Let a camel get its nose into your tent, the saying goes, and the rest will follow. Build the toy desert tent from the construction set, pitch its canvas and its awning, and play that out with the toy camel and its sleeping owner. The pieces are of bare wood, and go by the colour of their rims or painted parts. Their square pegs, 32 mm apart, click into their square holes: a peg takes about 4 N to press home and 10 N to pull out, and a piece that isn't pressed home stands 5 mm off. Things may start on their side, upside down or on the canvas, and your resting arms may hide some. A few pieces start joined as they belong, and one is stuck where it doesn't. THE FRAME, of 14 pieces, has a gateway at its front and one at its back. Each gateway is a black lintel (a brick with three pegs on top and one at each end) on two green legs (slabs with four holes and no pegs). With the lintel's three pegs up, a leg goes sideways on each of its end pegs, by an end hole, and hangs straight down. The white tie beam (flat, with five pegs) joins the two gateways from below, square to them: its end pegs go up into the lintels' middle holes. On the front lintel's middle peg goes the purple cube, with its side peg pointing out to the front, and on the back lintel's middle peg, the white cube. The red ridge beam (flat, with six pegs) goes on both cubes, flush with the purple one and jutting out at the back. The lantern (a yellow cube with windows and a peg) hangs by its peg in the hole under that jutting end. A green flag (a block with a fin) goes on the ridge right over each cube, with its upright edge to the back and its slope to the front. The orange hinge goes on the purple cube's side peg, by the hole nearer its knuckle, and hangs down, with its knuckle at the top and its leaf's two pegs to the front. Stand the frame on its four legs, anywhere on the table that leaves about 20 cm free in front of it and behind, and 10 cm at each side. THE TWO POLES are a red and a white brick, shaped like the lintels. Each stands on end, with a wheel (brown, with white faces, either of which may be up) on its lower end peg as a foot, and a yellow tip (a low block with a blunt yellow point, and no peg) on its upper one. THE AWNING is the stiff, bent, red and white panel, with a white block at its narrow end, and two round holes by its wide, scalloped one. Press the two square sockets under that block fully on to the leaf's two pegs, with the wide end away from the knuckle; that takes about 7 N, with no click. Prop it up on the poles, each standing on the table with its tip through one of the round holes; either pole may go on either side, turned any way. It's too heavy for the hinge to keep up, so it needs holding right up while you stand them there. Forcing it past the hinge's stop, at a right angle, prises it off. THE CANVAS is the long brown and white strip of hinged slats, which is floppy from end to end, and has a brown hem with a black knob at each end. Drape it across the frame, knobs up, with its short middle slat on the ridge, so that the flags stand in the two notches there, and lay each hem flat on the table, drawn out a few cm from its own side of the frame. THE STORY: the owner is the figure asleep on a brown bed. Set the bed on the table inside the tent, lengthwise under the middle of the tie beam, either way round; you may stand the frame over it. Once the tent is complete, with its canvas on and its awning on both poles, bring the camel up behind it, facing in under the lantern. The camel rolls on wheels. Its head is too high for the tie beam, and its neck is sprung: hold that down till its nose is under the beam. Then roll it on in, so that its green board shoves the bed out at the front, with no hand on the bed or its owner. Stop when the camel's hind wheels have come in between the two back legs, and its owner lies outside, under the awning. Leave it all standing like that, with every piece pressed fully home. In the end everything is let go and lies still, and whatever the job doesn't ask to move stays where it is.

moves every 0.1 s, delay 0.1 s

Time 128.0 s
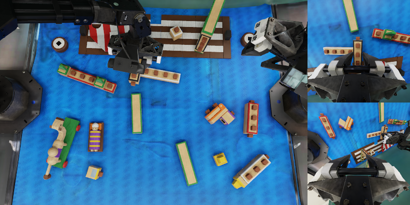C578 R557623301468594511409466525058 L485664315492597476402497518031

R487513469497489493500
R487513468498489493500
R486512467498489493500
R486512466498489493500
R485512466499490493500
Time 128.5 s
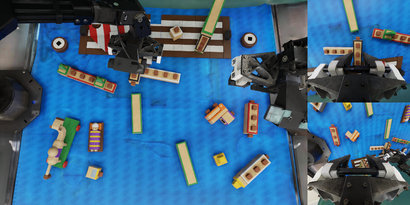C578 R552629287478598503403478509058 L485664315492597476402497518031

R485512465499490493500
R485512464500490493500
R485512464500491494500
R485512464500491494500
R485512464500492495500
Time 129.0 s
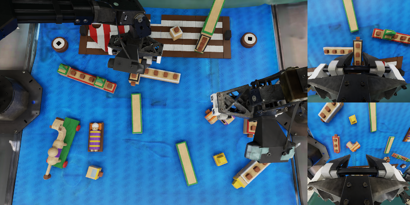C578 R545636271489599501401489493058 L485664315492597476402497518031

R485512463500493495500
R484512463501493495500
R485512464501494496500
R485511464501494497500
R485511464500495498500
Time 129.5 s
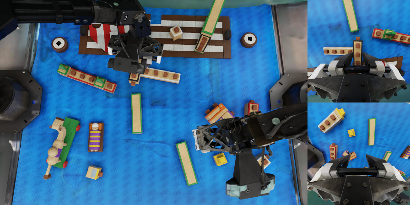C578 R538643255497600502402498482058 L485664315492597476402497518031

R485511464500496499500
R484511464500496499500
R485510464500496499500
R485508464500497500500
R486506466499497501500
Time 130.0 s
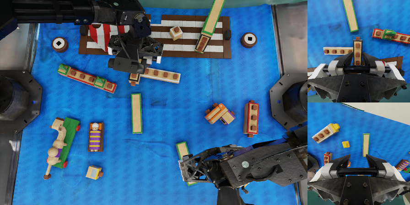C578 R532651240501600504403501476058 L485664315492597476402497518031

R488504471
R492500482
R494500486
R495501487499500502500
R495502487
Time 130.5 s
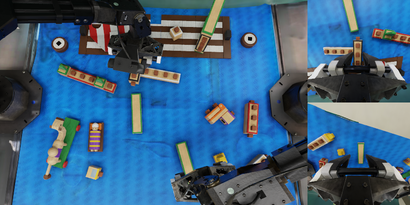C578 R529655232501600504404502474058 L485664315492597476402497518031

R496500489
R496499494
R497499496
R497499498
R499500498
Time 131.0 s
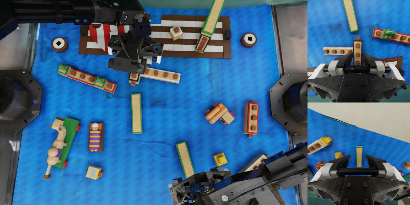C578 R528659229501600504404502473058 L485664315492597476402497518031

R499501499
hold
R501497500
R502495500
R502495501
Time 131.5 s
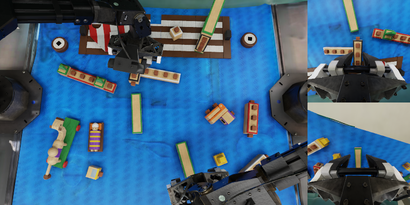C578 R527660228500600503404501473058 L485664315492597476402497518031

R502495501
R502495501
R502495501
R502495502
R502495501
R502494501
R501494501
R501495501
R501495501
R501494501
R502494500
R501494501
R501494501
R500503500
R500510500
R501512500
R502514501
R502512501
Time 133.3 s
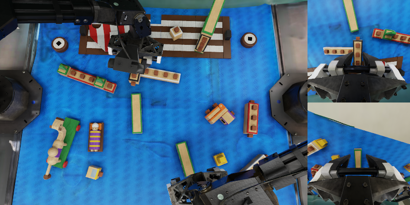C578 R527664228499600503404500473058 L485664315493597476402497518031

R501511501
R501509501
R502506501
R502506501
R501507501
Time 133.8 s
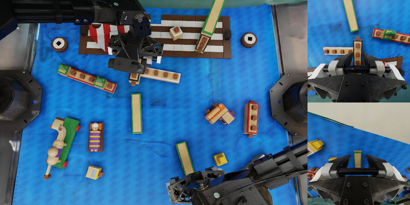C578 R527668228499600503404500473058 L485664315493597476402497518031

R501508501
R502505501
R502502501
R502500501
R502500501
